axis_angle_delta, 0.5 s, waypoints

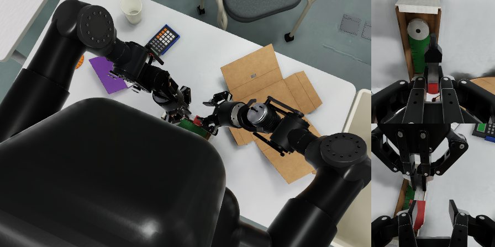R 290 -22 104, -4 60 -80, 100 5 -1, 51. L 263 26 81, -1 -43 -90, 100 -4 1, 15. Camera 89 -55 1047, 15 7 -99, 44 -90 0

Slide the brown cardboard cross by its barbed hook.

right position: -0.4 -14.1 2.3; rotation: -0.19 -0.84 0.51 20.6; gripper: 4.4
left position: -2.3 -0.6 -3.4; rotation: 0.14 0.15 -0.98 3.1; gripper: 0.0
